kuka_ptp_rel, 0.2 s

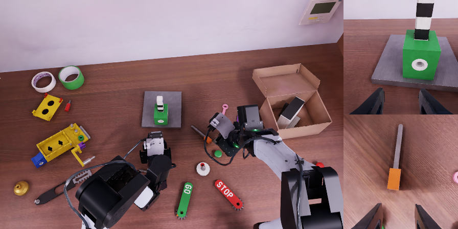R joints 1 91 46 -20 -22 -38, 340 -179 60, 39 38 -84, 70 -72 0, 32. L joints -46 120 32 69 -43 -12, 371 44 62, 97 0 -23, 0 -100 -1, 33. Camera -1 1 919, 47 -3 -88, -9 -100 -2

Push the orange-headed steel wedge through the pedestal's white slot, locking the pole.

R: PTP_REL {A1 2.31, A2 1.74, A3 -1.45, A4 5.34, A5 2.24, A6 4.94}
R: GRIP(31.9)
L: GRIP(33.8)
